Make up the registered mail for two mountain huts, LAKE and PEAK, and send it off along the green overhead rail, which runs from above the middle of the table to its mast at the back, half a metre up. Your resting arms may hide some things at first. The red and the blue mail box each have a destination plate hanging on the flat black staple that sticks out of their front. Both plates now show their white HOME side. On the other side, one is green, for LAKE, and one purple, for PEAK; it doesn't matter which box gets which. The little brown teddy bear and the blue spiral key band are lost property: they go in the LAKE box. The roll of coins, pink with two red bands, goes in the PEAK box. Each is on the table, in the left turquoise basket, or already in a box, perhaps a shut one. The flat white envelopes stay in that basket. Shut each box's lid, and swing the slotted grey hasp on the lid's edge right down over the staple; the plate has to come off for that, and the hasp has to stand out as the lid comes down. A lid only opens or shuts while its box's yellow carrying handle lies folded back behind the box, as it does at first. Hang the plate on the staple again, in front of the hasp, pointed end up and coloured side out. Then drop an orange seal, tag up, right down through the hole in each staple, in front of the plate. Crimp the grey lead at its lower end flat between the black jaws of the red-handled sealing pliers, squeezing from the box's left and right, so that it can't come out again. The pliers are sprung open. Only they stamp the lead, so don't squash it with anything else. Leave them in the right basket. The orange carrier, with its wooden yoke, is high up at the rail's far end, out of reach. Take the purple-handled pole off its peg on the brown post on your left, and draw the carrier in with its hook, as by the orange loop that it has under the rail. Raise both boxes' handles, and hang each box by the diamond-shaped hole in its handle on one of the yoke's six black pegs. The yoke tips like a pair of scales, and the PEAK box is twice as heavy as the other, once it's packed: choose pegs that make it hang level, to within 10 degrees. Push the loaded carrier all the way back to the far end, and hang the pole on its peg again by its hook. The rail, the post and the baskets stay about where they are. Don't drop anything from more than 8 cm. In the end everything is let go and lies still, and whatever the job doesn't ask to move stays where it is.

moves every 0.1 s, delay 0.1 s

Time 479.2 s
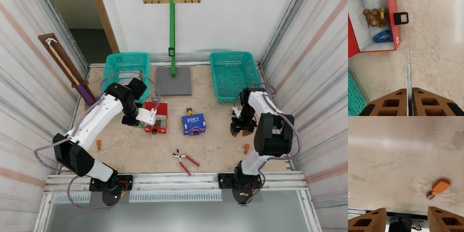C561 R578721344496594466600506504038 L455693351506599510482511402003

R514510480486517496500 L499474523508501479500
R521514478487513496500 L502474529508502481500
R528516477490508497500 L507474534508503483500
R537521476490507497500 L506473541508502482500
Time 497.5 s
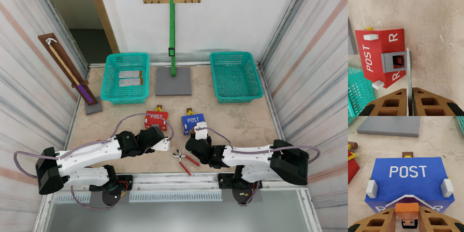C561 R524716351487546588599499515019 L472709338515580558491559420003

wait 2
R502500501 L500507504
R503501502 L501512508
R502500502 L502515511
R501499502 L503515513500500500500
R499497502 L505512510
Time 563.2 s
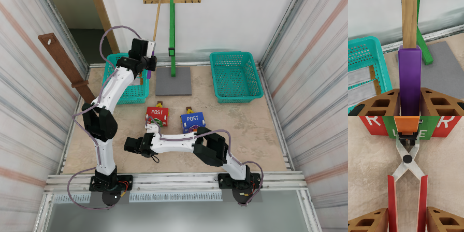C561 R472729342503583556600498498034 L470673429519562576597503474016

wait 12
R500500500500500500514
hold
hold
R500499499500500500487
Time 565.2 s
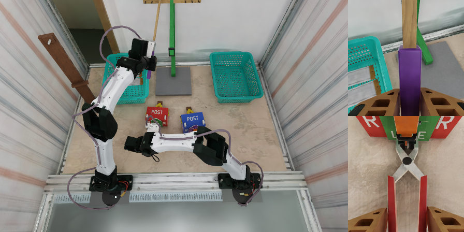C561 R472729343503583556600498498036 L470673429519562576597503474016

R499498499
R499498500500500501504
hold
hold
hold
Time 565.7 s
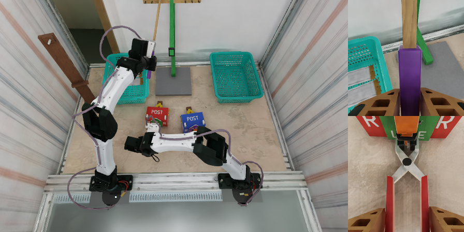C561 R472729343503583556600498498040 L470673429519562576597503474016

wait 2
R500499499
R500499498
R499498494
R500498490
R499497487
R498497484
R499496484
R501496486
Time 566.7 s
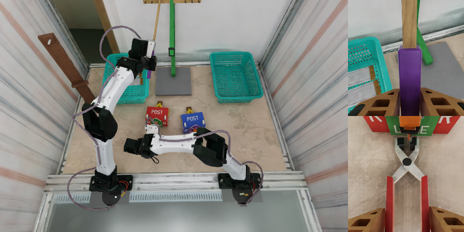C561 R470729339501583556600499498040 L470673429519562576597502474016

R503495488
R504495488
R504494488
R504494490
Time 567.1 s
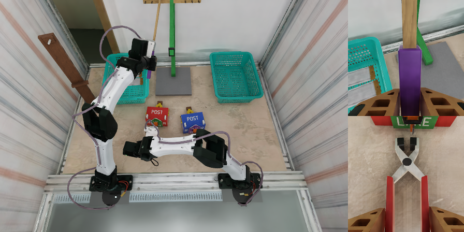C561 R470729337501583556600500498040 L470673429519562576597502474016

R504494492
R504494495
R504494496
R504494495
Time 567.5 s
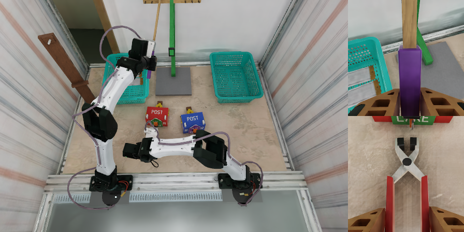C561 R470729337502583556600500498040 L470673429519562576597502474016

R503494495
R503494496
R501493498
R500493500
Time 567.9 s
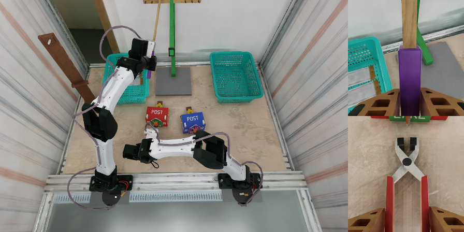C561 R472729335503583555600497498040 L470673429519562576597502474016

R499494501
R498495501
R499495501
R499496501
R499496501
R499496501
R499496501
R499496501
R499497501
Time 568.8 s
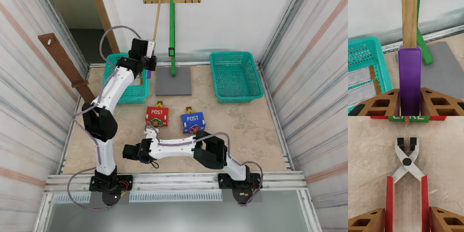C561 R471728335503583555600498498040 L470673429519562576597502474016

R499498501
hold
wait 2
R504487498501500500494
R509474495501500500494
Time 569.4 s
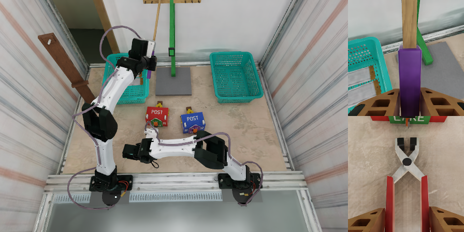C561 R472727335503583556600498498037 L470673429519562576597502474016

R524463498501500500488
R536456502501500500488
R552460509501500498488
R564469515501499494494
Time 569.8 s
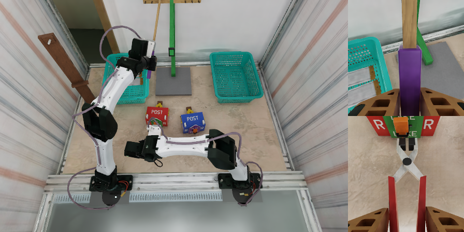C561 R480709334496582557600506498033 L470673429519562576597502474016

R562483519501499491494
R555490521501498491494
R547493519500497491504
R532501512499497492500
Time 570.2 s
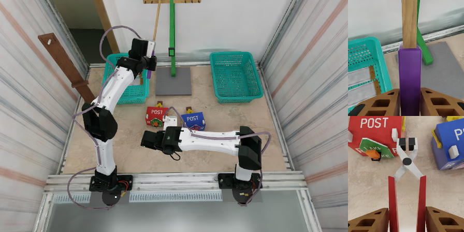C561 R494701339498581559600505498033 L470673429519562576597502474016

R530501515499497493500
R533503519499497493500
R540502524499497493500
R528502518499497495500
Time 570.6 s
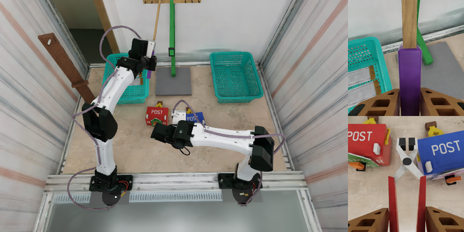C561 R507697346501580560600501497033 L470673429519562576597502474016

R524503519499496496500
R522506522498495497500
R527508528498496497500
R518507522497496499500
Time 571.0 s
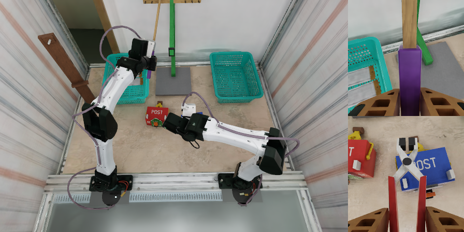C561 R517694354505579562600498496033 L470673429519562576597502474016

R513507521497494500500
R513510524497493500500
R517511530497493501500
R511510524497494501500
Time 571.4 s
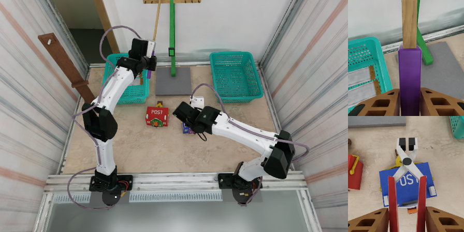C561 R526693361506579561600496495033 L470673429519562576597502474016

R508508524498493502500
R509508527498492502500
R515507533498493503500
R510507526499494503500
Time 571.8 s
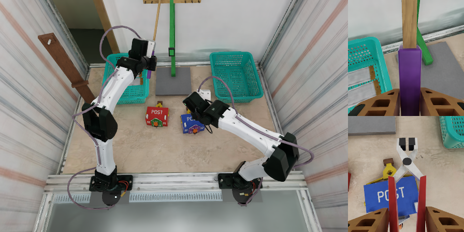C561 R534692369507579561600495495033 L470673429519562576597502474016

R507506525499492504500
R507506528499491504500
R514505535500492504500
R508505529500493504500
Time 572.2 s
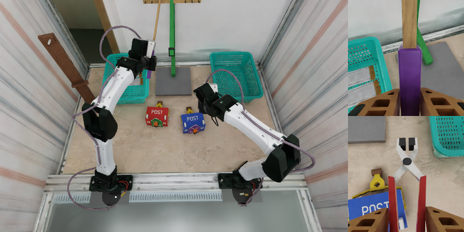C561 R540692375507579560600494496033 L470673429519562576597502474016

R504503531501491504500
R505502535501491505500
R510501542502491505500
R505501538502493505500
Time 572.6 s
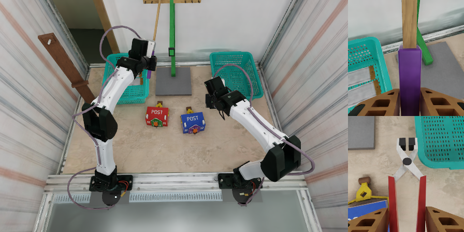C561 R550691383507580560600494496033 L470673429519562576597502474016

R503502538502491505500
R505501541502491505500
R510500547503491505500
R506501540503493505500
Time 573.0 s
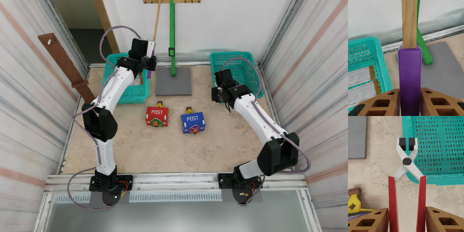C561 R557690391507580560600494496033 L470673429519562576597502474016

R505502540503492505500
R507501542503491505500
R512500549504491505500
R510502541504493505500
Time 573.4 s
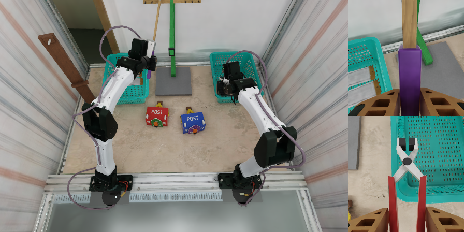C561 R563689399506580560600495497033 L470673429519562576597502474016

R509503541504492505500
R509503543504491505500
R514502550504491505500
R511505541503492504500
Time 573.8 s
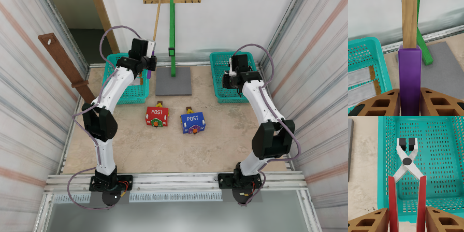C561 R570687408505579561600495497033 L470673429519562576597502474016

R510510541503492504500
R508514543503492505500
R512516551503492505500
R509516542502493505500
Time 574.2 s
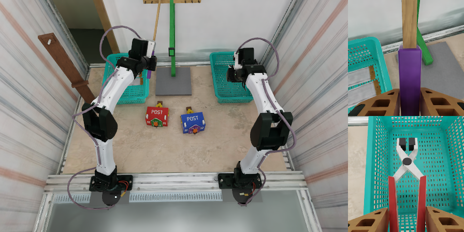C561 R575688416505579562600495499033 L470673429519562576597502474016

R509521541503493504500
R506524543503492504500
R508528550503492505500
R506525543504493505500
